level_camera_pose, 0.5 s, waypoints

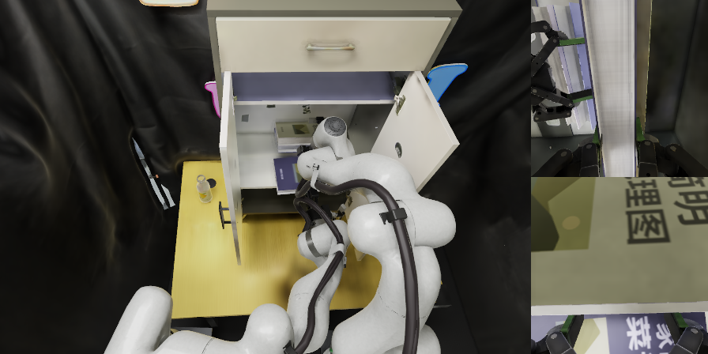R 226 1053 793, -2 93 37, 100 0 5, 91. L 199 1096 671, -16 1 99, 0 100 -1, 35. Camera 1443, 2 84 54, 100 -3 0
R557763448498593537600500505091 L550774418484501599500600499035

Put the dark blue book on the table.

R557759454498591541600500504091 L547772407494500600500600500000
